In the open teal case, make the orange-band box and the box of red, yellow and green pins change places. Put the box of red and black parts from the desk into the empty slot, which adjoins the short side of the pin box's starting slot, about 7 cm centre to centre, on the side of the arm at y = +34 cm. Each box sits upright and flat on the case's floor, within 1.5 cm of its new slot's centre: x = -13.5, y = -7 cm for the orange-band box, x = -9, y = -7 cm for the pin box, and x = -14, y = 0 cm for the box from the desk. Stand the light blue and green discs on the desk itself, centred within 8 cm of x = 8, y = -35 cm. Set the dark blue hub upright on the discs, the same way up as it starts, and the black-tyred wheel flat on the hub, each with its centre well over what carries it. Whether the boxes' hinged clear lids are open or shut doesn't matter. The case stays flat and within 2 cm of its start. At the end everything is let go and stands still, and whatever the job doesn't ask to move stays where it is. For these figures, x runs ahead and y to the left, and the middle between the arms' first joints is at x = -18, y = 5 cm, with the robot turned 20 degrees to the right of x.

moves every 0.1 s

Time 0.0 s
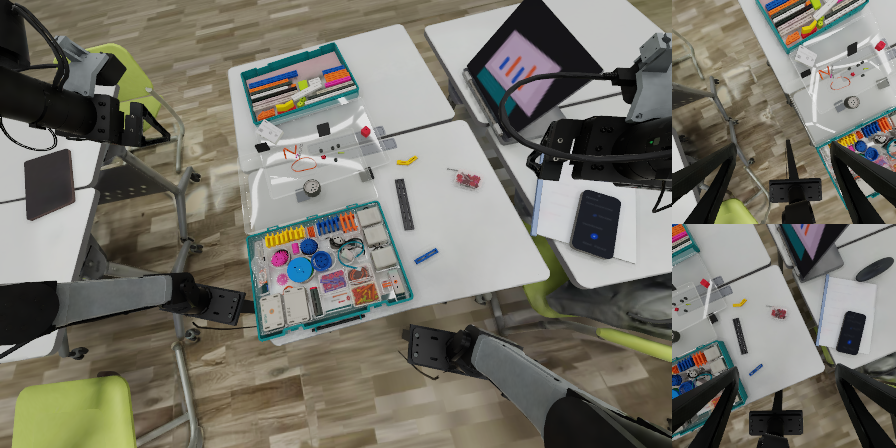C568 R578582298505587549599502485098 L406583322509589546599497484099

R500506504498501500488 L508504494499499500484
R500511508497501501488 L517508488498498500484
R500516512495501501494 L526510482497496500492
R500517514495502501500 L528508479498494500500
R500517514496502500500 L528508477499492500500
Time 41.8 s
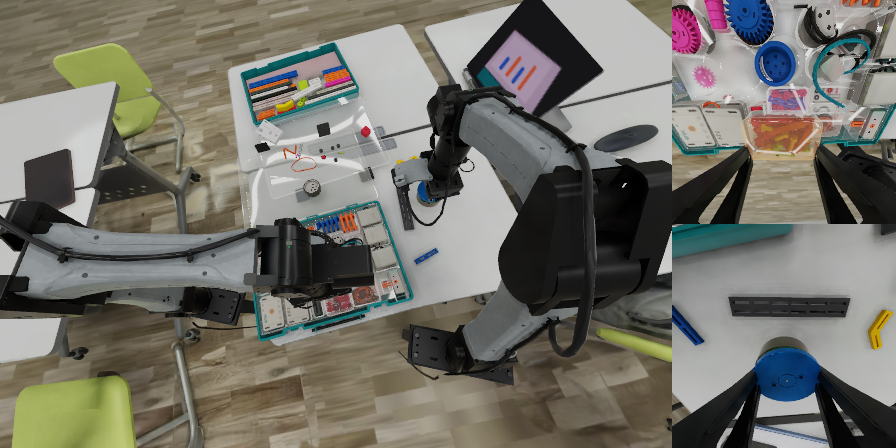C568 R547642318499600496487504599054 L489630256503600502596497528064

R511521499 L536512486500498503490
R508514499 L536513493500498503490
R507505499 L536515496500499503490
R506500499 L535516499
R506499500 L531516501
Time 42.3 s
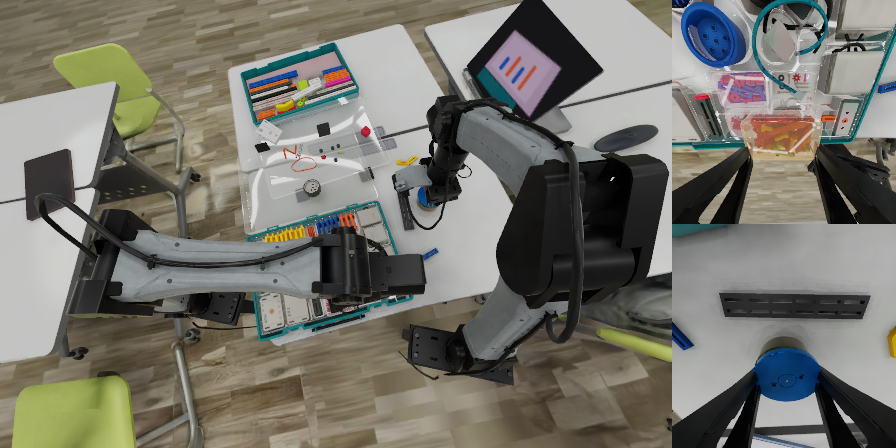C568 R548646318499600494487506599054 L505634255503600502596497529064

R506498500 L520513501
R506498501 L511512507
R505498501 L505512511
R503498501 L503512512
R501498500 L498513512500500504490
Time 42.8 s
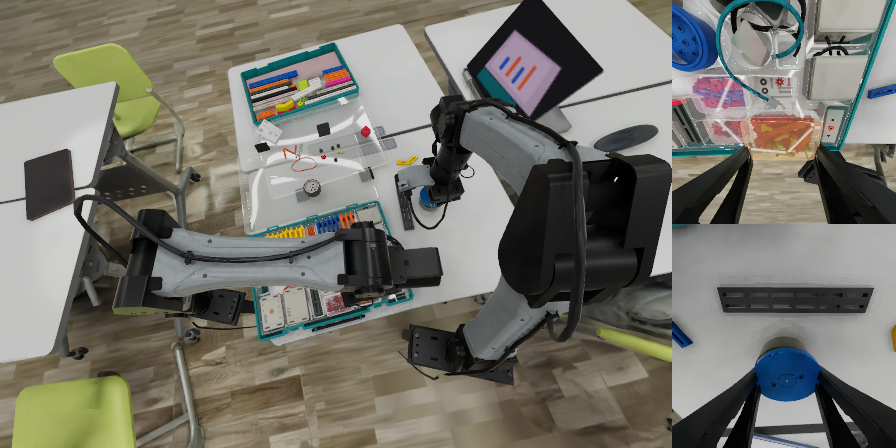C568 R550647318499600494488506599054 L510636258502600502595497530064

R500498500 L496513509500501504490
L495513508500501504490
L494514507500501504490
L491516507500501505490
L489518506500502506490
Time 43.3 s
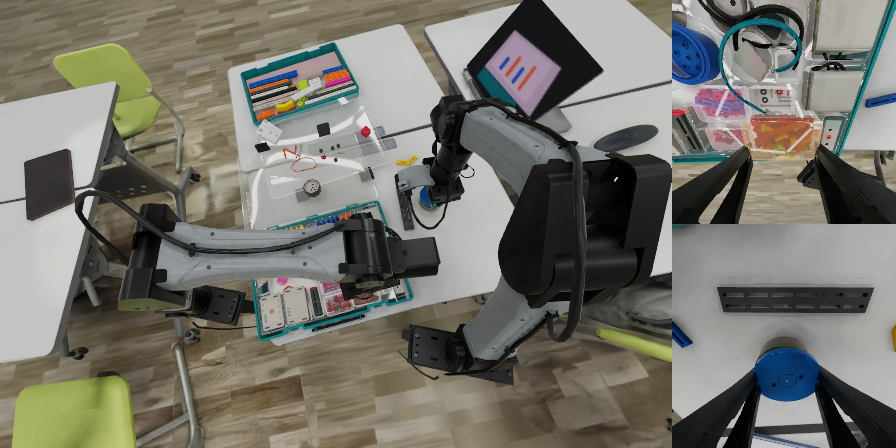C568 R550647318499600494488506599054 L509637261501600502595498530064

L489518506500502506490
L491516504500501505490
R500498501 L493515502500501504490
R500498501 L493514501500501504490
R500498501 L493513501500501504490
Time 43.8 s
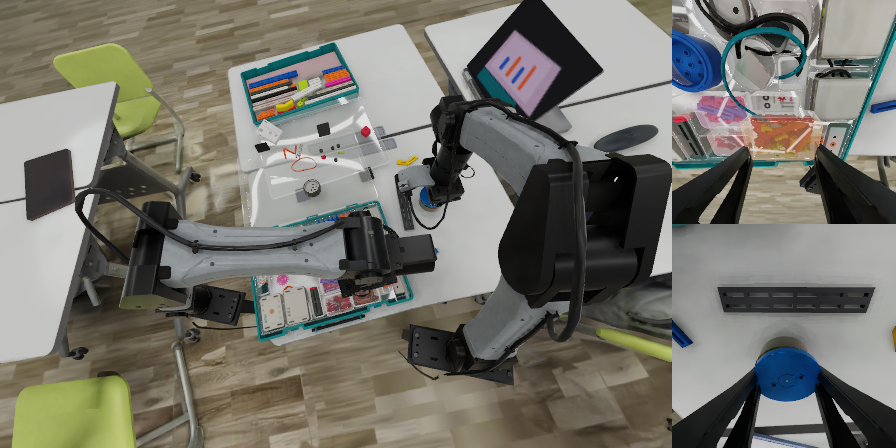C568 R550647318499600494488506599054 L508638262500600502596499530064

R500498501 L494512501500501504490
L494512501500501504490
L495510501500501504490
L496509501500500503490
L497506500
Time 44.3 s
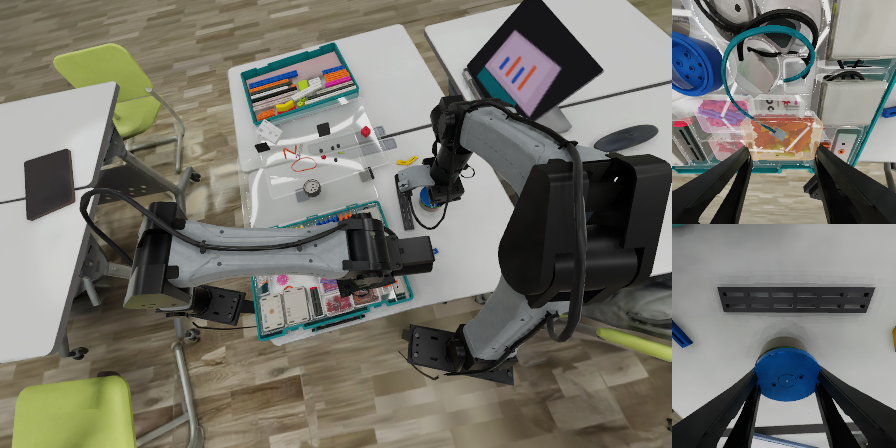C568 R550647318499600494488506599054 L507641262497600502596502529064

L498503500
hold
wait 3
R500502500 L501503502
R500504499 L501506502
R500507498 L501509504
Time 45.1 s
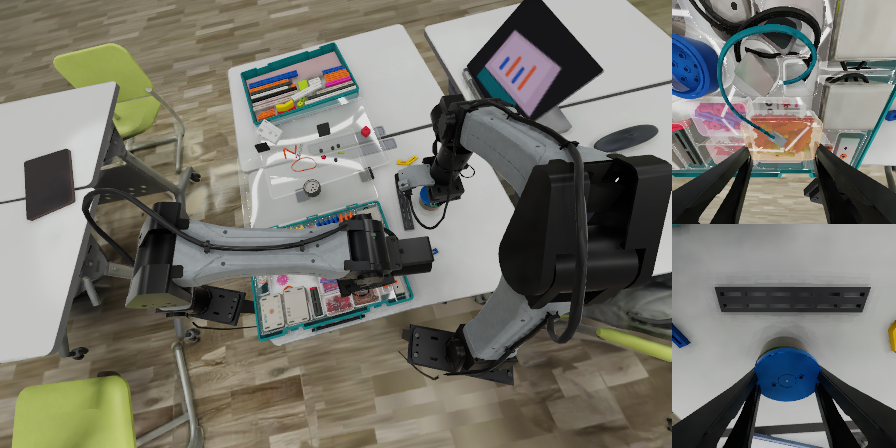C568 R550646318499600496488504599054 L507642263497600502596502529064

R500510496 L501511504
R500509495 L501508503
R500508496 L500507502
R500508496 L500507501
R500509497 L500508501
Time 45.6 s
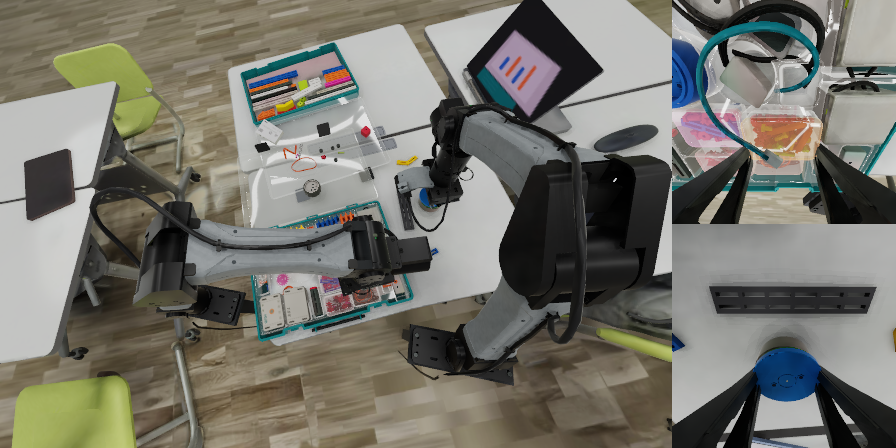C568 R550648318499600496488504599054 L508646263497600502595502530064

R500508496 L499506500
R500508497 L499506500
R500509498 L499506500
R500510498 L499507500
R500510497 L499505500
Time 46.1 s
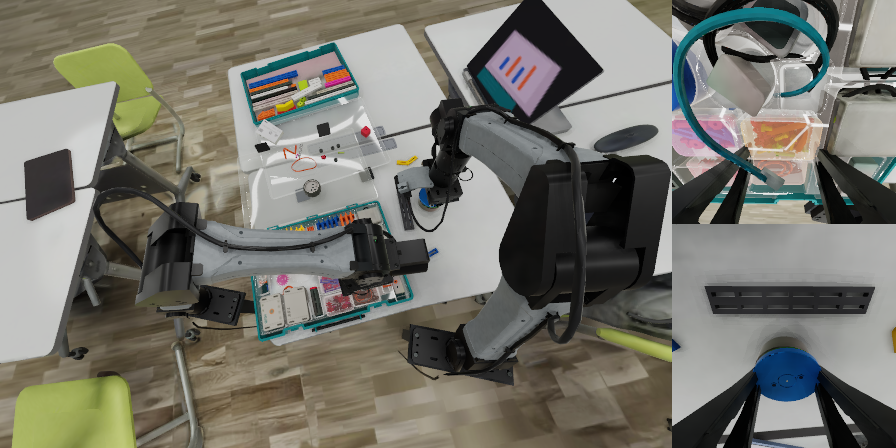C568 R550649319499600497488503599054 L507649263497600502595502530064

R500510496 L500502500
R500509496
R500509495
R500509496
R500508497
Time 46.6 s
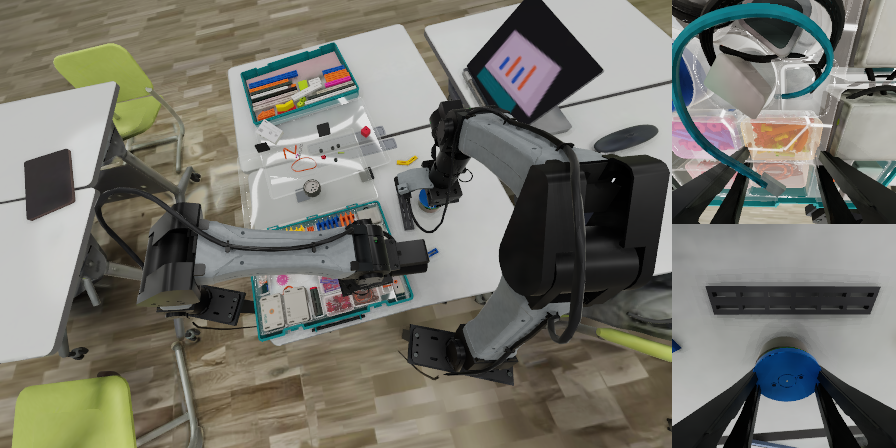C568 R550649318499600496488503599054 L507649263497600502595503530064

R500507498
R500505498
R500503499
hold
hold
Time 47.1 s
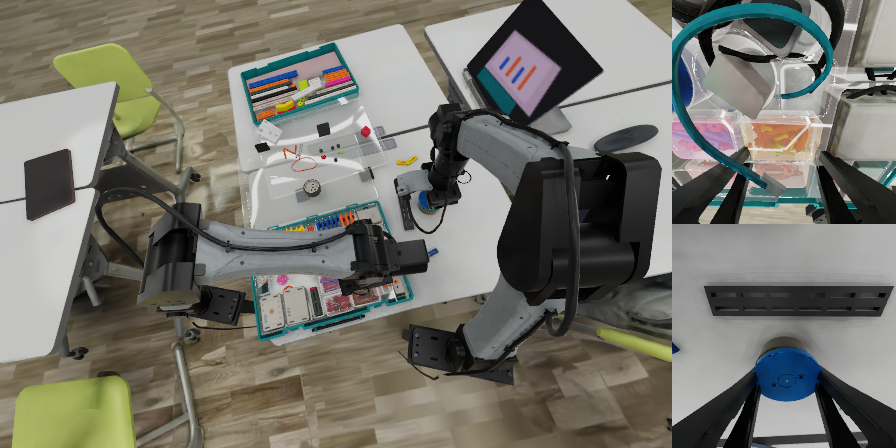C568 R550651318499600495488505599054 L507649263497600502596503529064

hold
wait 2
R500499500501500500518 L500499500500500500514
R500499501501500500518 L500499500500500500506
R500500500500500500516 L501499500
hold
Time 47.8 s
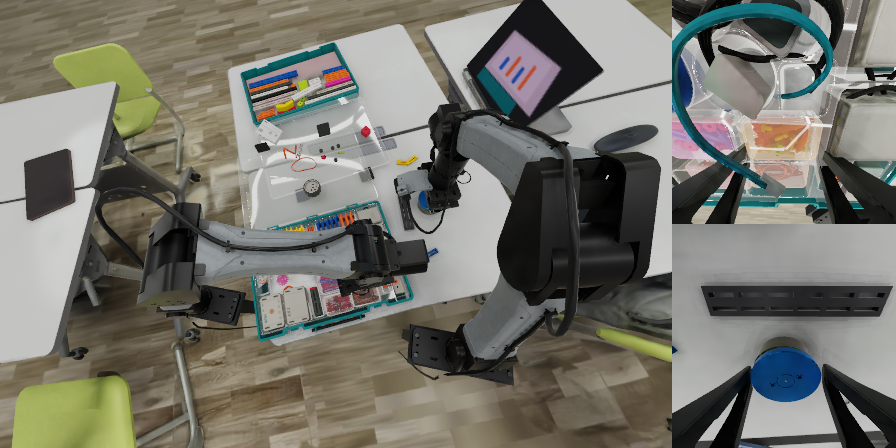C568 R550651318499600495488505599071 L507649263497600502596503529070

hold
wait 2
R500486504503500500500 L505487501500500497500
R500473509506500500500 L508476501501500495500
R500464510507500501500 L507467501501500494500
R499457512510500501500 L503461501501500494500
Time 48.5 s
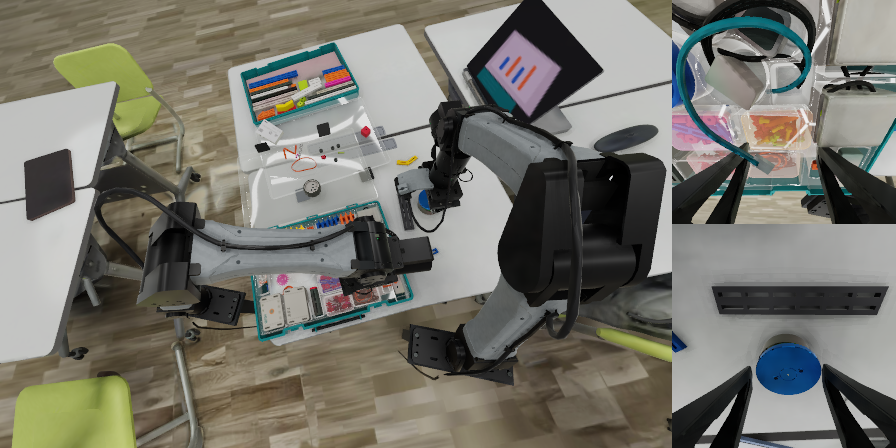C568 R550648318499600495488505599071 L509646264498600502596501529070

R495452509510503501487 L499453500501501494500
R491450504508506500487 L497446499501502494500
R479461496506509501493 L486452494500503495500
R470473490505511501500 L475462490500504496500
R461483484503511501500 L464475485500504497500
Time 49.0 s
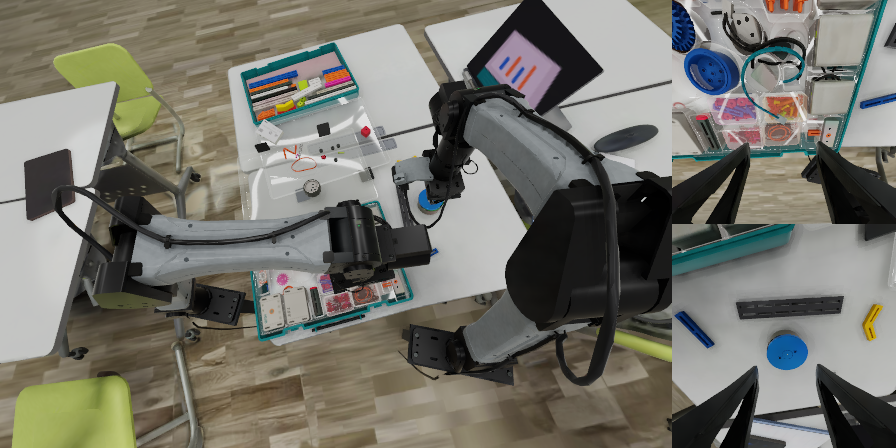C568 R545637316498600499494501600059 L504631263502600503596497527070

R460491477501512501500 L456486481500504499500
R461494476501513501500 L455490479500504500500
R462492478502514501500 L458489478500505499500
R461490480503514502500 L459488479500504498500
R461489481503515502500 L459489481500503498500
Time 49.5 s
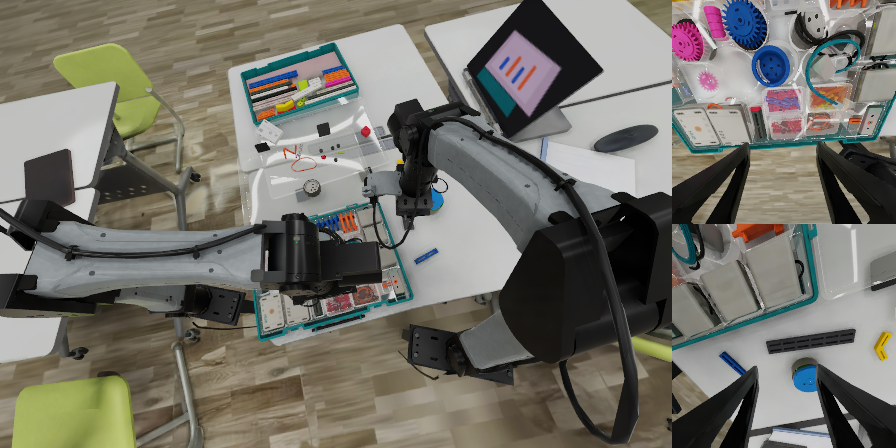C568 R529636307498600498504502600059 L487628257501600502597499522070

R461489481503515502500 L458490481500503498500
R461490480502515502500 L457492482500503499500
R460487481503514503500 L456493484
R459484483504514503500 L454494485500502499500
R459489483502514502500 L453495486500502500500
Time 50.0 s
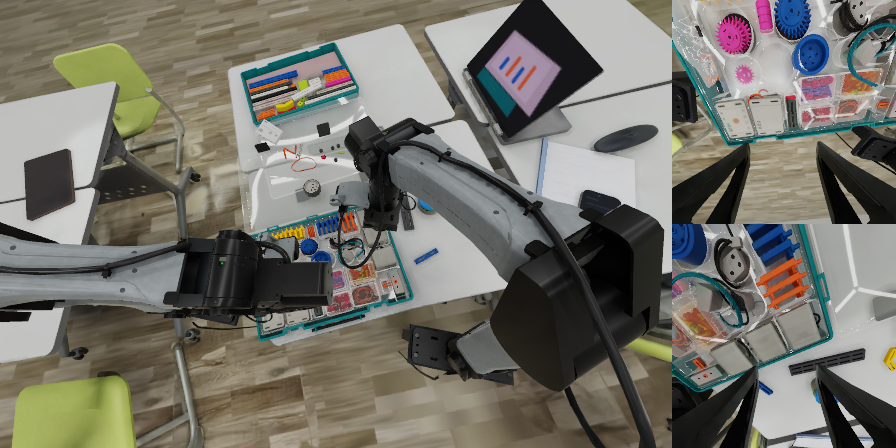C568 R513635300497600499516501599059 L471624251504600502598496518070

R458494484501515501500 L452495487500502501500
R458495485501515501500 L452497489499502501500
R457496485500515501500 L452499490
R458495484500515501500 L451499491499502501500
R458493484501515501500 L452500490499502501500
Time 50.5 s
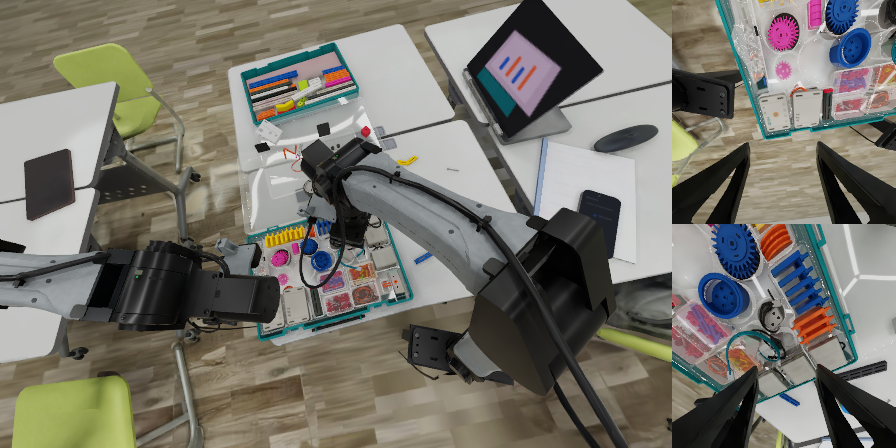C568 R498636292498600498528503596059 L453621248504600502599496513070

R457491483501515502500 L454504490500502502500
R457491482501515502500 L456509491500502504500
R458493482501515502500 L466518494500501505500
R462494483502514502500 L476523497500499505500
R470495488501512502500 L483521497500499505500
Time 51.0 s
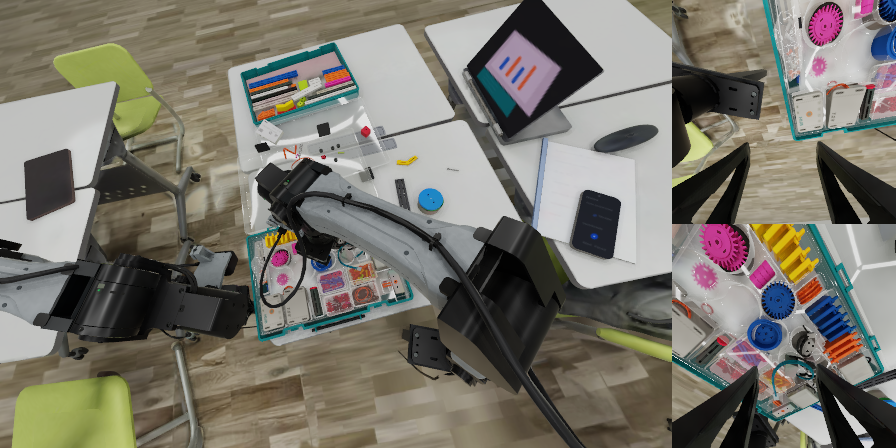C568 R483635284497600498540503592059 L440625246499600503599501510070

R480501490501510500500 L489513497
R486505492500508499500 L493507497
R489508491500506499500 L494506498
R491507492500504499500 L494506498
R493504494501503499500 L494505498
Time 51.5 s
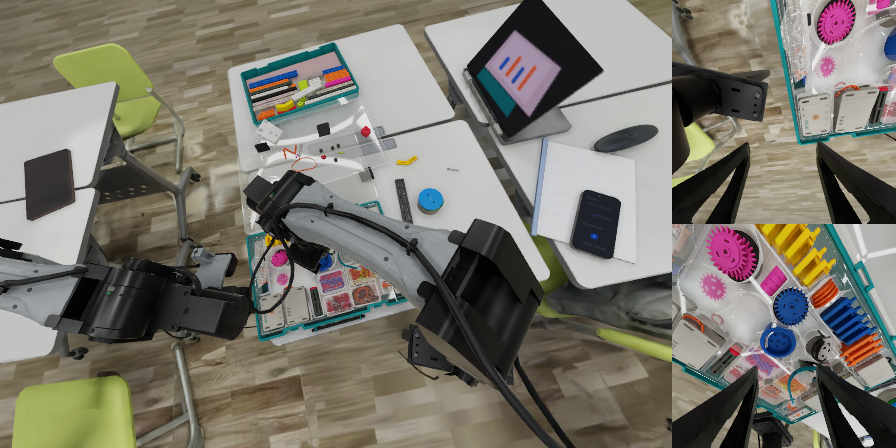C568 R480637281499600497546503589059 L439627246497600503599502511070

R494506495 L495503498
R494509496 L497502498
R495511496 L498501499
R497512495
R497511495
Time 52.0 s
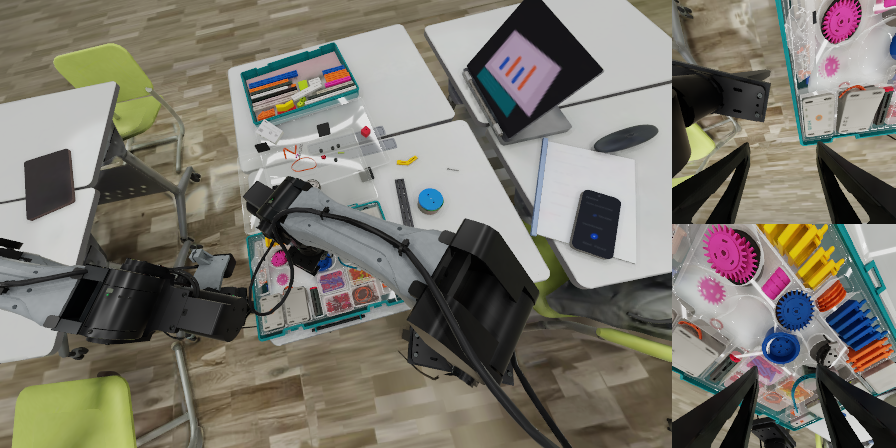C568 R479640281499600497547503588059 L438628246497600503599502511070

R497508496
R497505497
R497504497
R497503497
R497503497
R497503497
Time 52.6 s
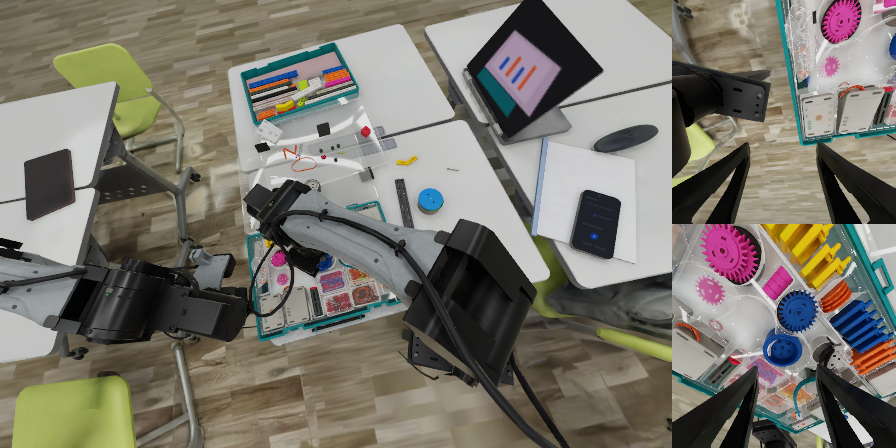C568 R479641280499600497547503588059 L438628246497600503599502511070

R498503498
hold
hold
hold
hold
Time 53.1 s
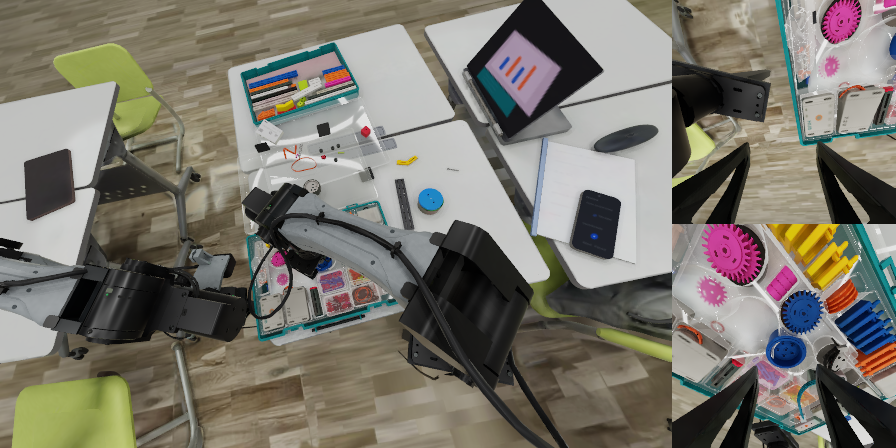C568 R478642280499600497548503588059 L438628246497600503599502511070

R501506500500502500500
R501512499500505500500
R502511498500505500500
R502510499500504499500
R501509499
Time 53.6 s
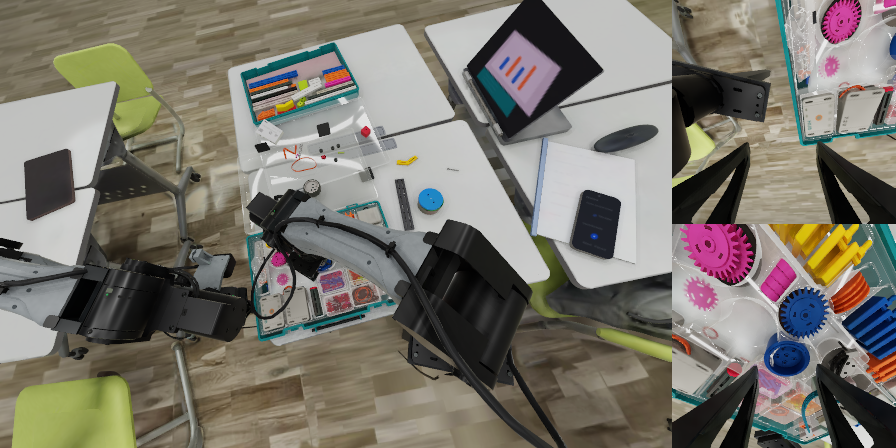C568 R479646279499600497552503586059 L438628246497600503599502511070

R501509500
R501508500
R501507500
R500508501
R500508501
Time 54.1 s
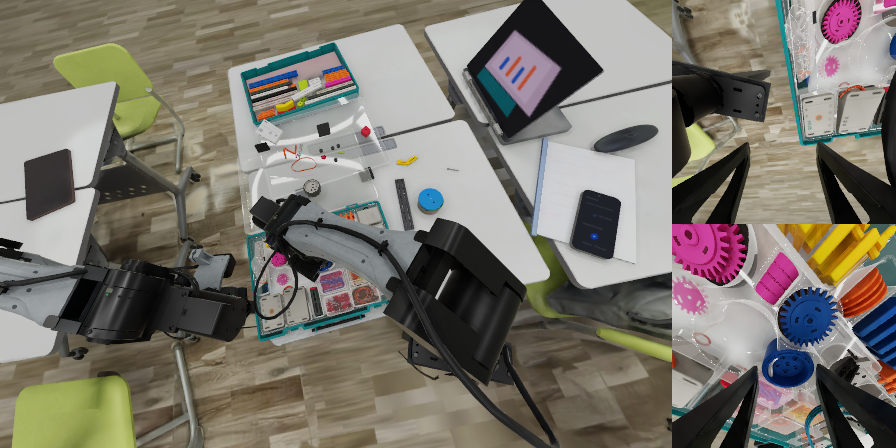C568 R479649279499600498552503585059 L438628246497600503599502511070

R500507501
R500504501
hold
hold
hold
hold
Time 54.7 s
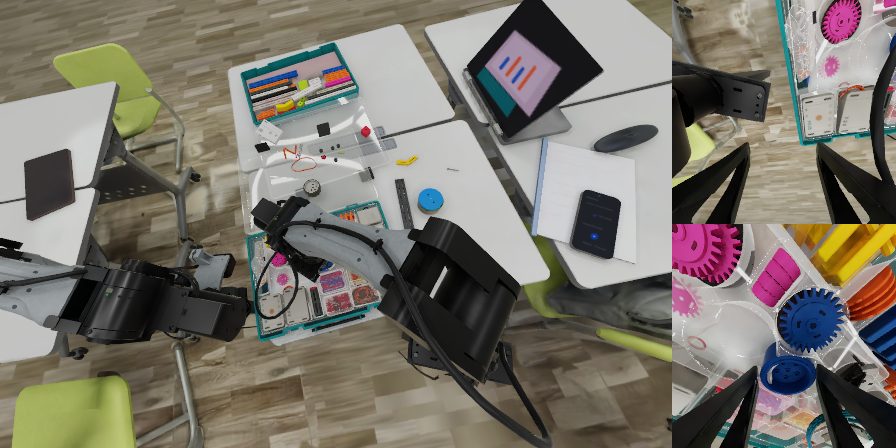C568 R479651279499600497552503585059 L438628246497600503599502511070

R500499501500500500460
R500500500500500501460
R500500500500500501460
R500500500500500500460
R500500500500500500460
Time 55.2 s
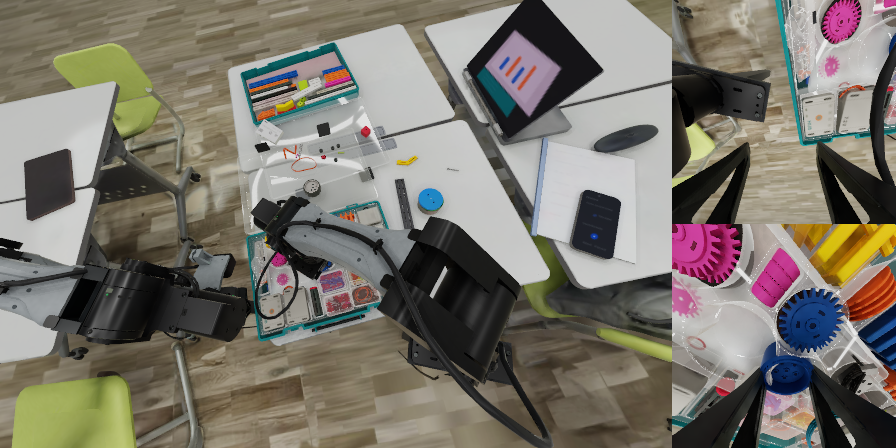C568 R479651279499600497552503585044 L438628246497600503599502511070

R496486503502500503490
R492472506503500506490
R492464506504500507490
R490455506505500508490
R491446506505500508490
R492442505504500507490
R500443509504500507490
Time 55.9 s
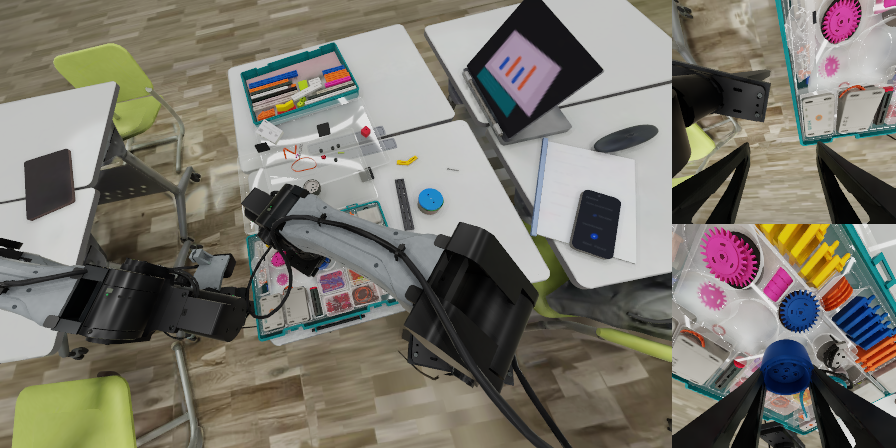C568 R478640280498600498552502585044 L438628246497600503599502511070

R506446512504500507490
R519460516504500506490
R528474522504499505490
R537485522502499503490
R542494518500497500490
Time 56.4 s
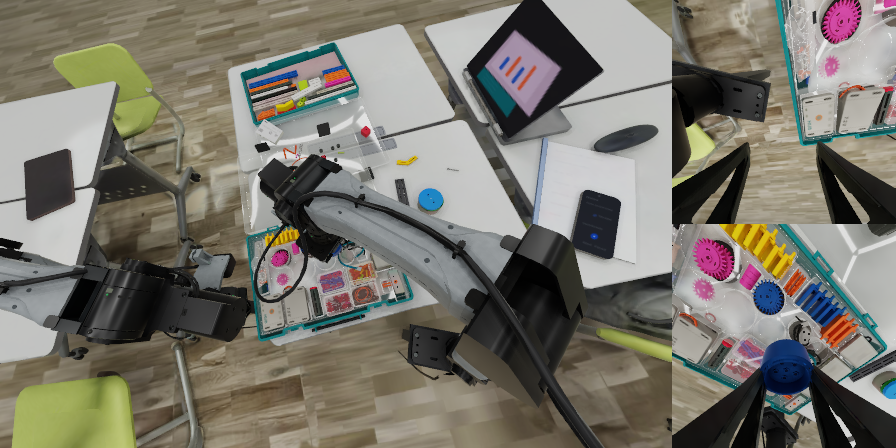C568 R488632285496600500555502584044 L438628246497600503599502511070

R540494518501496500490
R538491519502496502490
R537487520503496503490
R537487521503496503490
R537488520503495502490
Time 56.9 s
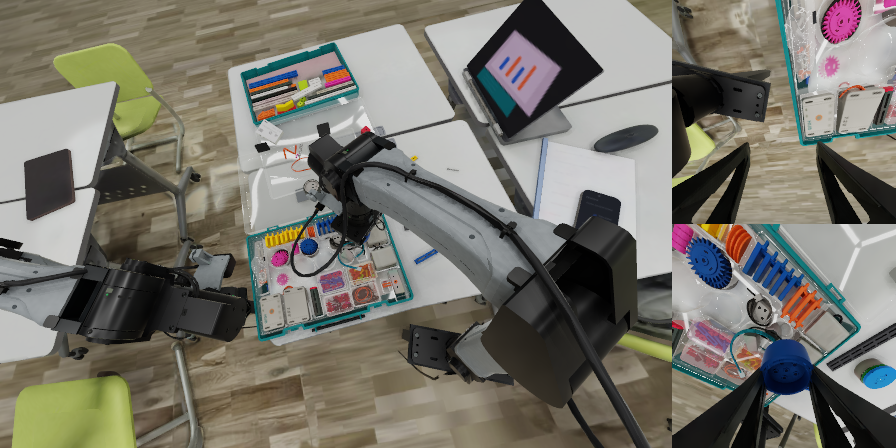C568 R504632293497600499556503583044 L438628246497600503599502511070

R537489520503495502490
R537489520503495501490
R537488520504495501490
R536490522503495501490
R536491524503495501490
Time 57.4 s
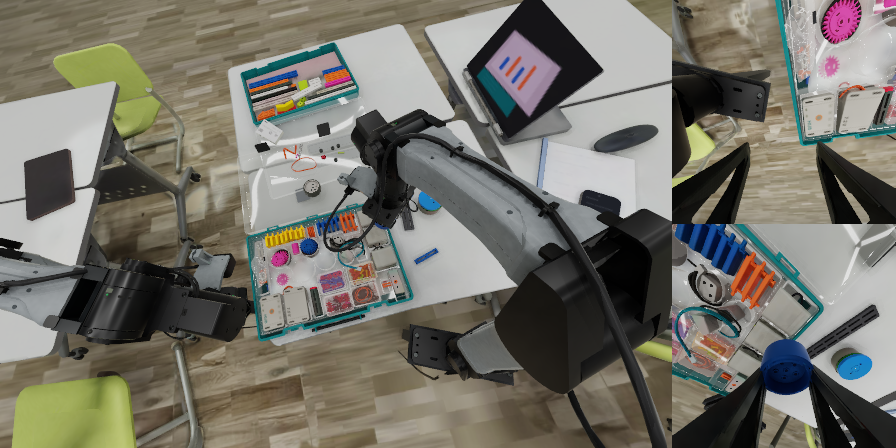C568 R520632301497600499556503583044 L438628246497600503599502511070

R536492527503495501490
R535493529502495501490
R534493530502495501490
R535492529502495500490
R536491526503495500490
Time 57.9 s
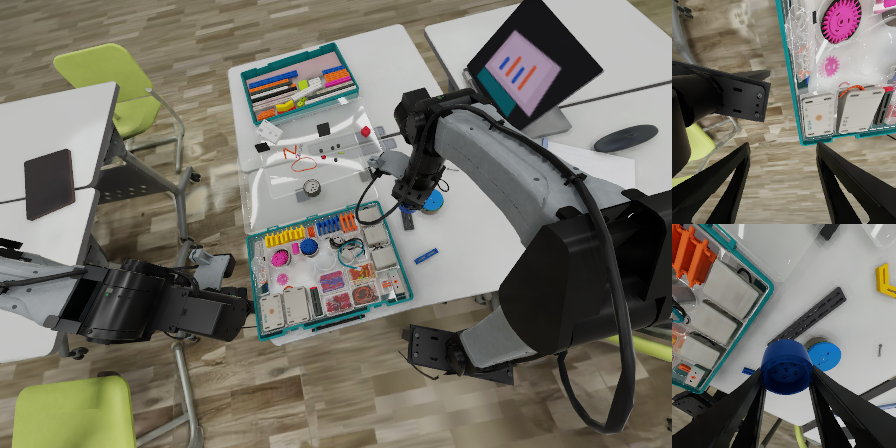C568 R535633311497600499556503583044 L438628246497600503599502511070

R537490526503495500490
R537491524502495500490
R537493524502495500490
R530497519502495500490
R524500515502496500490
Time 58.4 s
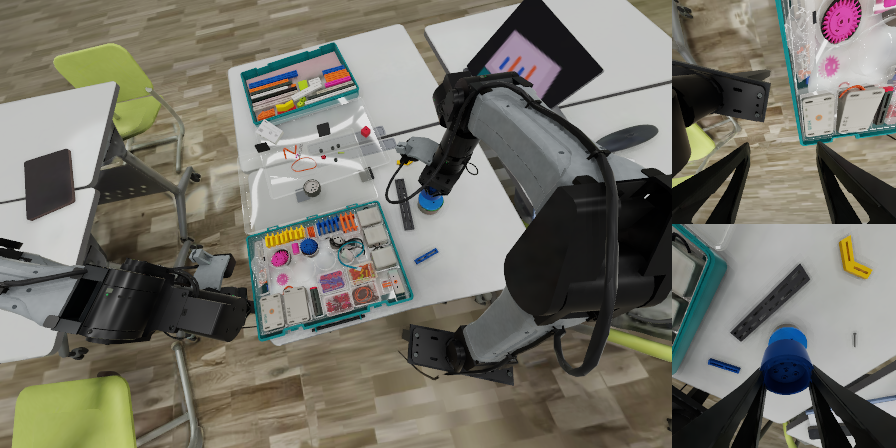C568 R549634318498600499555502583044 L438628246497600503599502511070

R514505507500496500490
R508509503499496500490
R505511499499497500490
R505511496498498500490
R504511495
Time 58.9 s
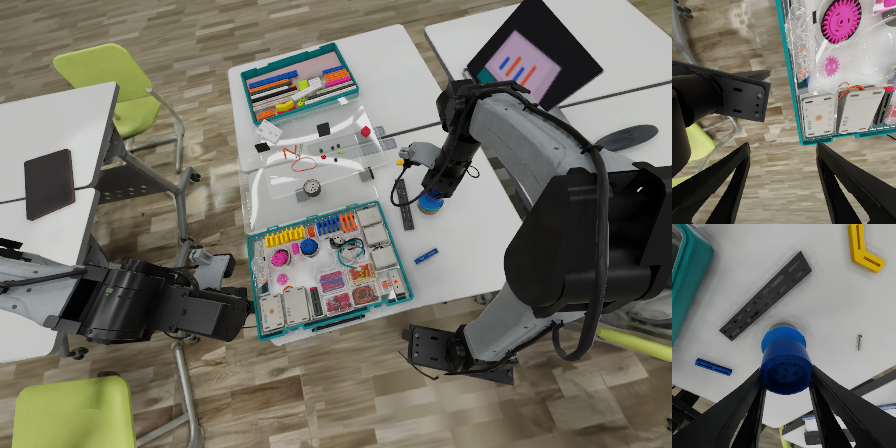C568 R550639318498600498553503585044 L438628246497600503599502511070

R504509498
R503509499
R503506499
R501506499
R499506499
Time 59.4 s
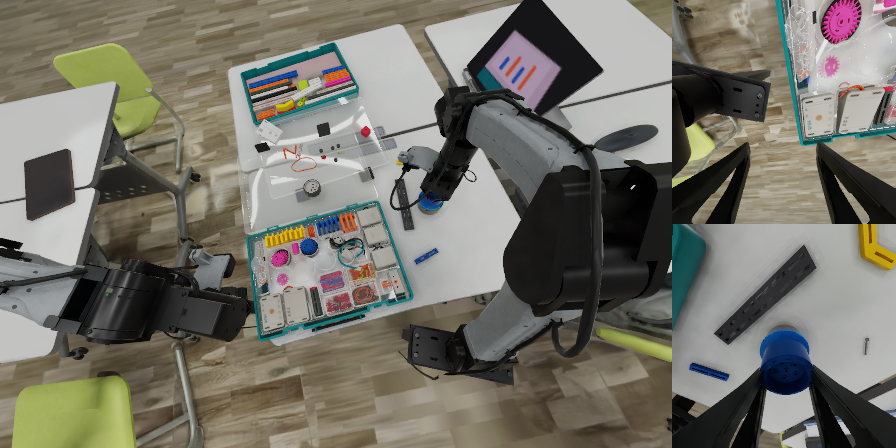C568 R550642318498600498553503585044 L438628246497600503599502511070

R498506499
R500504498
R501502499
hold
hold
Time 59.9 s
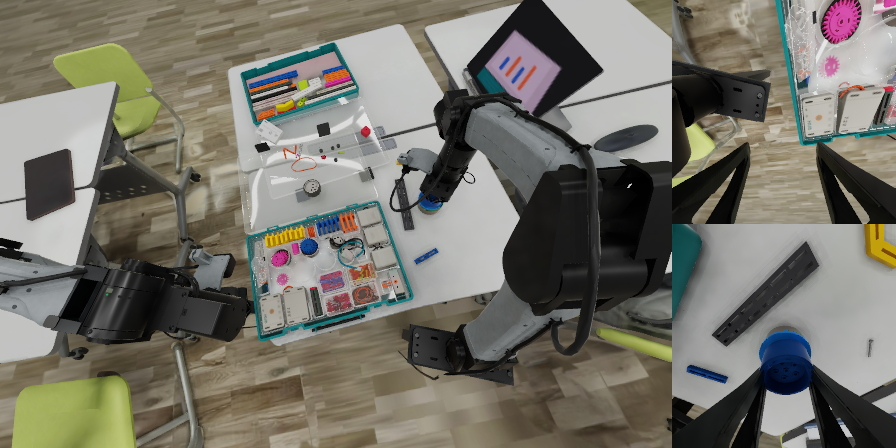C568 R550643318498600498553503585044 L438628246497600503599502511070

R500501499499500500518
R501501499499500500518
R501500500499500500515
R501500500
hold
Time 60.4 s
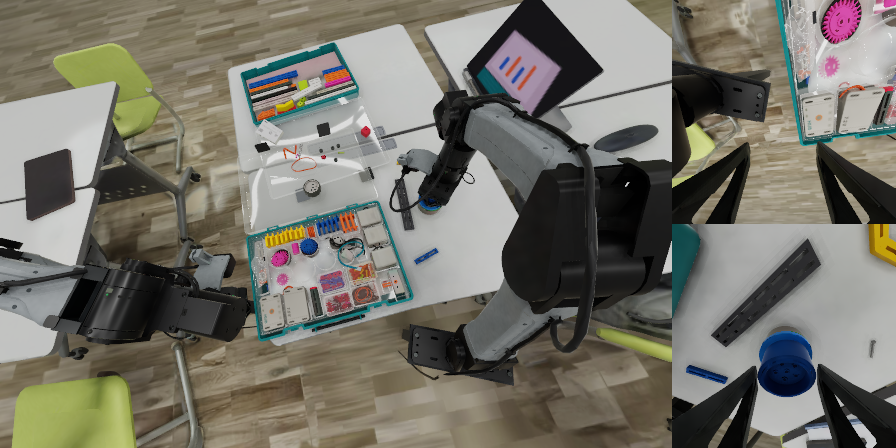C568 R550644318498600497553504585061 L438628246497600503599502511070

hold
R500487503502500501500
R500476507505500501500
R499466509507499501500
R498458510510499501500
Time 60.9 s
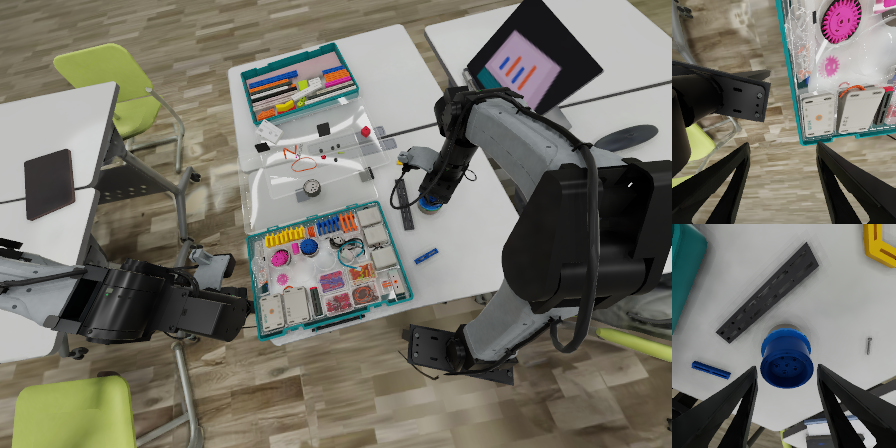C568 R550641318498600496553504585061 L438628246497600503599502511070

R492453508510501502506
R486450508510503503506
R473463511509505504500
R460477513507506505500
R453488511505506505500
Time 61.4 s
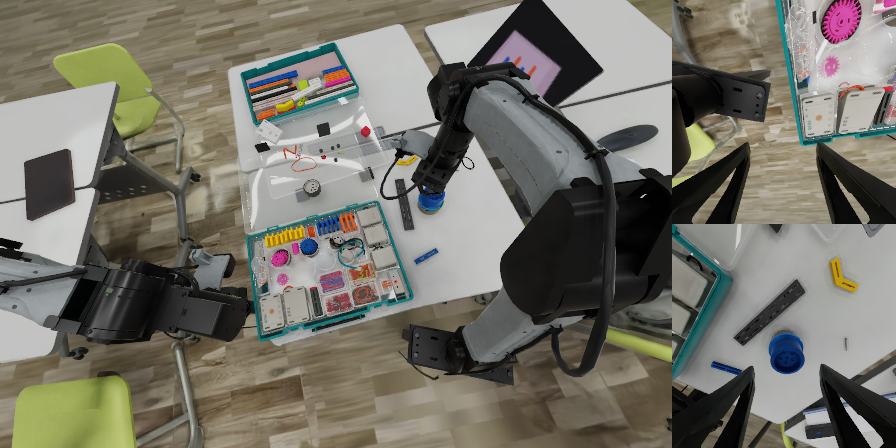C568 R543630321497600503555499584066 L438628246497600503599502511070

R452493511504507506500
R453500510502508506500
R452502511502509506500
R451501513503509506500
R450501513503509506500
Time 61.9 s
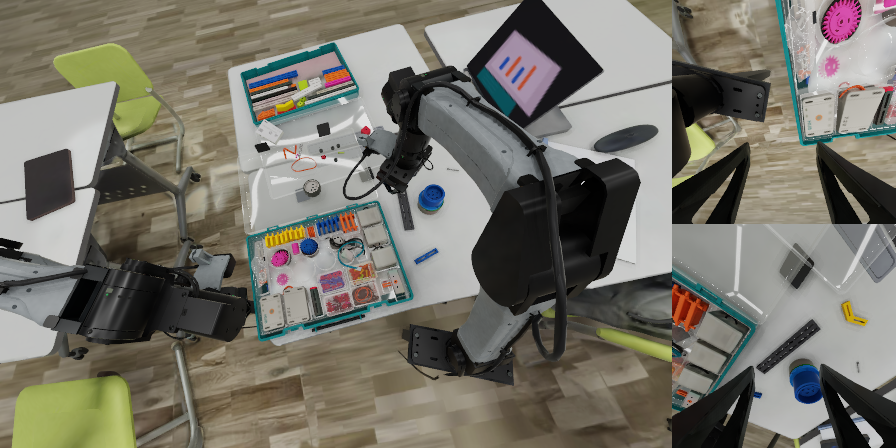C568 R526633323494600504559500580066 L438628246497600503599502511070

R451498512503509506500
R451496512503509506500
R451494512504508506500
R451494511504508506500
R451495509503508506500
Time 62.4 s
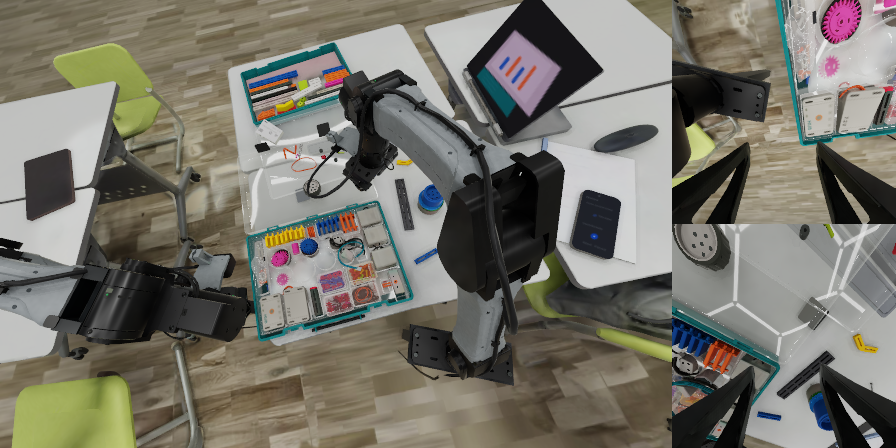C568 R508634327492599507565500576066 L438628246497600503599502511070

R451495509503509506500
R452495509503509506500
R453495507502508506500
R454495507502508505500
R454495506502508505500
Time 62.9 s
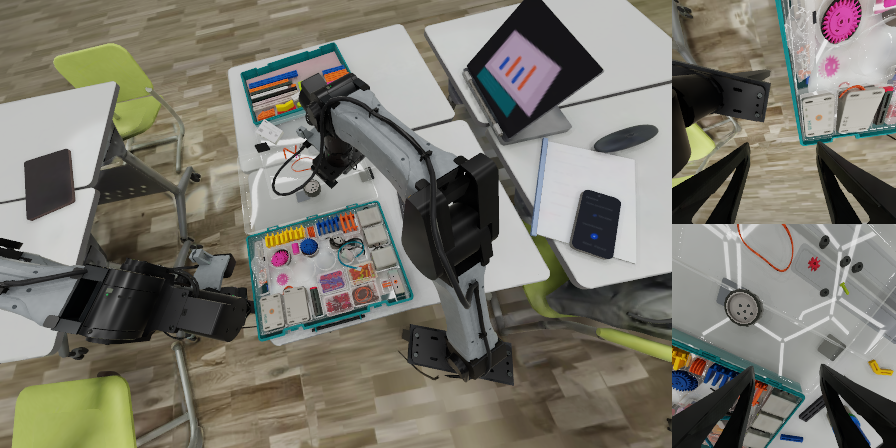C568 R490634331488599511570500571066 L438628246497600503599502511070

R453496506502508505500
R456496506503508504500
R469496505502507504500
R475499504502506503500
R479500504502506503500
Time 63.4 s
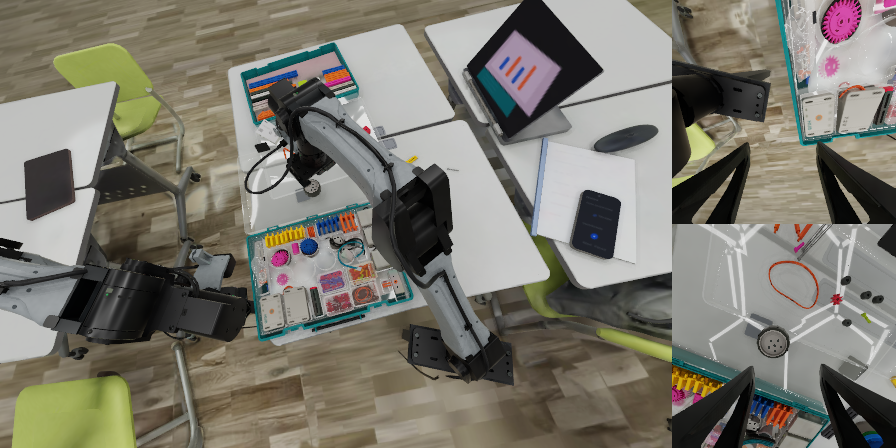C568 R476635333485598513574502567066 L438628246497600503599502511070

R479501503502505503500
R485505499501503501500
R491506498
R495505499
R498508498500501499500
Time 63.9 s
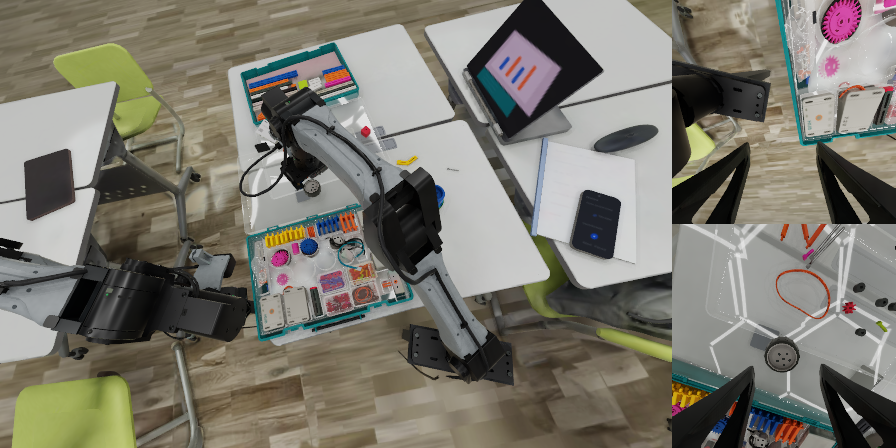C568 R472639333485598514576503565066 L438628246497600503599502511070

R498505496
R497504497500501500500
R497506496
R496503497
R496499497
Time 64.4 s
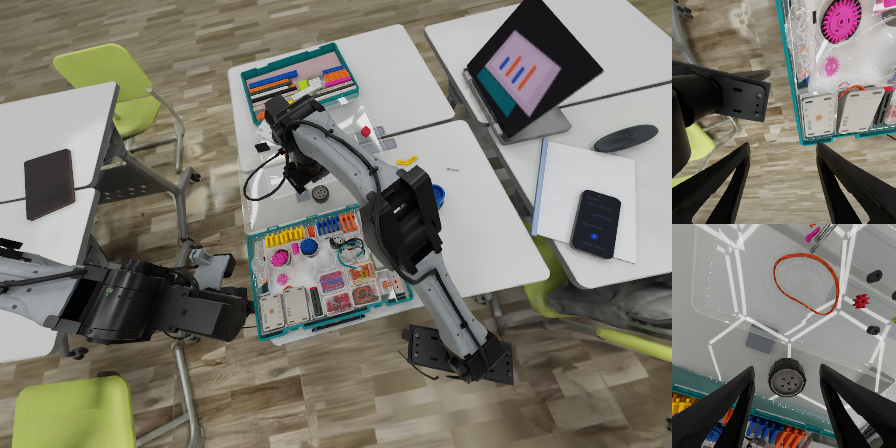C568 R473643332487598512576503564066 L438628246497600503599502511070

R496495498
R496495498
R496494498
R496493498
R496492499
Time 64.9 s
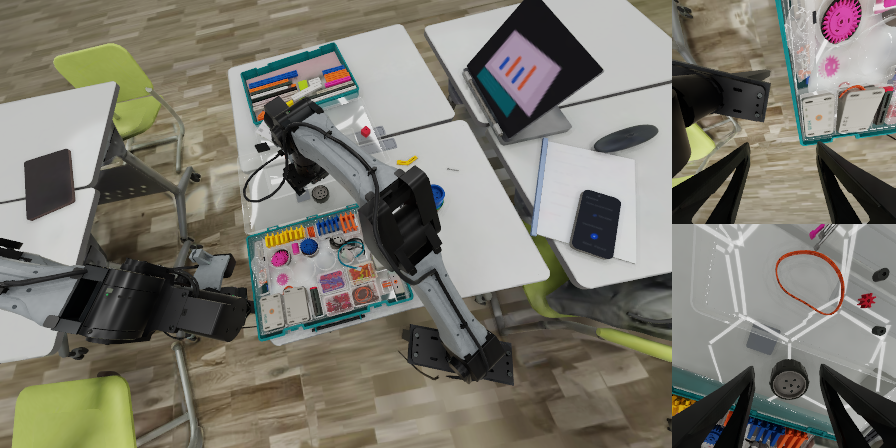C568 R472644332487598512576503564066 L438628246497600503599502511070

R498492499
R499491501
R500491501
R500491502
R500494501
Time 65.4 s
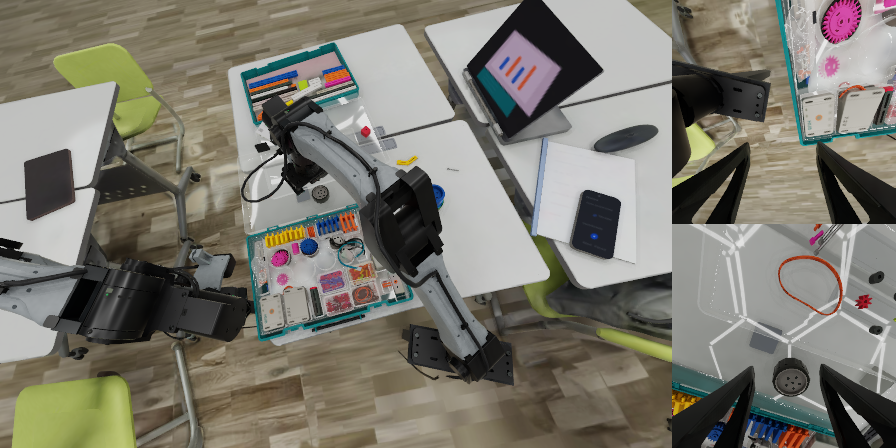C568 R472642332486598513577503564066 L438628246497600503599502511070

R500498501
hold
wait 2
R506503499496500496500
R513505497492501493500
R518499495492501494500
